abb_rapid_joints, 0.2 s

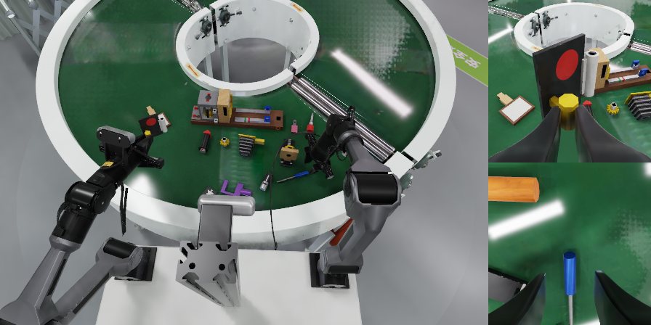R joints 3 104 -68 11 64 65, 315 -251 54, -6 16 -99, -94 -35 -1, 39. L joints -16 41 -42 0 28 0, 254 225 282, 89 -25 -37, -27 -96 0, 13. Camera -145 -39 921, 47 1 -88, 4 -100 1
T_ROB_R: MoveAbsJ [2.7,103.5,-68.0,11.2,64.2,65.4], vmax, fine, tool0;
T_ROB_R: g_MoveTo 38.8;
T_ROB_L: MoveAbsJ [-15.8,41.4,-41.7,0.4,27.5,-0.4], vmax, fine, tool0;
T_ROB_L: g_MoveTo 13.2;

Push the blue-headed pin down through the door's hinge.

T_ROB_R: MoveAbsJ [2.7,103.5,-68.0,11.2,64.2,65.2], vmax, fine, tool0;
T_ROB_R: g_MoveTo 38.6;
T_ROB_L: g_MoveTo 0.0;
